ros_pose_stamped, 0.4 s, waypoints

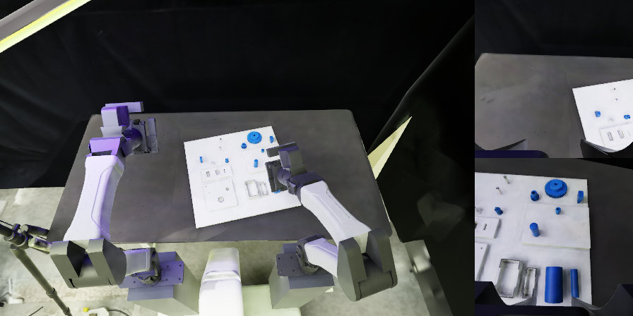R 257 -187 79, 64 14 -75, 22 -97 0, 47. L 337 248 233, 75 -1 -66, -1 -100 0, 73. Camera -196 -26 926, 56 -2 -83, -6 -100 -2
right_pose: {position: {x: 0.2574, y: -0.1872, z: 0.0792}, orientation: {x: -0.931, y: -0.105, z: -0.349, w: 0.038}}
right_gripper: {position: 0.0475}
left_pose: {position: {x: 0.3374, y: 0.2480, z: 0.2333}, orientation: {x: 0.912, y: -0.003, z: 0.411, w: 0.003}}
left_gripper: {position: 0.0730}

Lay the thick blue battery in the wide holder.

right_pose: {position: {x: 0.2538, y: -0.1884, z: 0.0736}, orientation: {x: -0.934, y: -0.103, z: -0.340, w: 0.036}}
right_gripper: {position: 0.0482}
